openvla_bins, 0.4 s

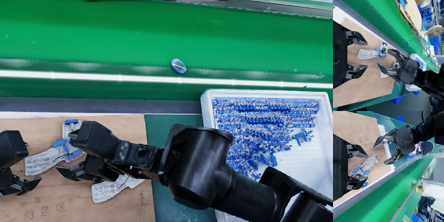R -201 87 766, -86 -4 51, 26 -89 37, 63. L -276 106 737, 37 0 93, 42 89 -17, 66. Camera 856, 32 -32 -89

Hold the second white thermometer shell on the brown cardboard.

146 131 138 86 171 203 153 128 128 128 128 128 128 159
